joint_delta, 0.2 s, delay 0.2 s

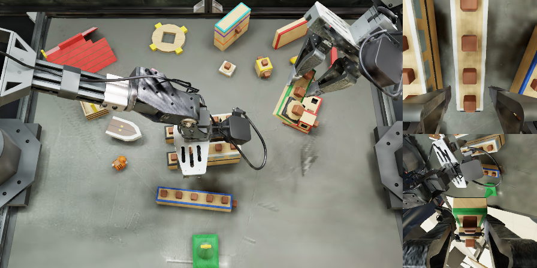R joints -26 -25 22 35 70 -111, 37 -141 307, -35 59 -73, -28 -81 -52, 31. L joints 0 23 6 2 63 -4, 15 43 50, 0 1 -100, -99 -11 -1, 47. Camera -267 12 839, 38 0 -92, 1 -100 0

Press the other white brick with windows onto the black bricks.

R500500500500500500469 L498475473500529499501
